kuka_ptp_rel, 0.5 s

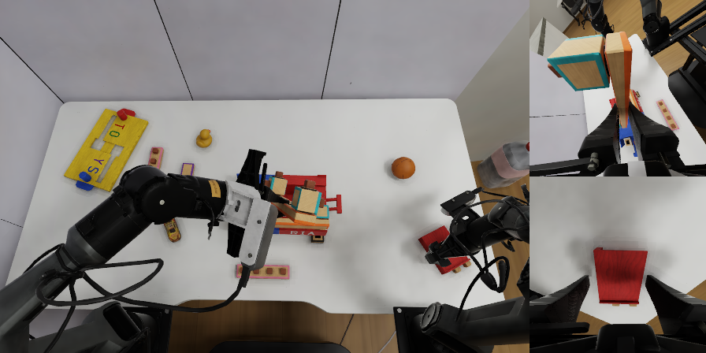R joints -32 96 -33 7 37 -63, 176 -398 23, -5 11 -99, 42 -90 -12, 96. L joints -44 74 -67 -31 51 83, 191 3 317, 14 -71 -69, -88 23 -42, 16. Camera 12 8 854, 40 3 -92, 0 -100 -4

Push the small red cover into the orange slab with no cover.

R: PTP_REL {A1 -0.41, A2 -0.02, A3 -0.48, A4 0.05, A5 1.23, A6 0.06}
R: GRIP(40.7)
L: GRIP(0.0)
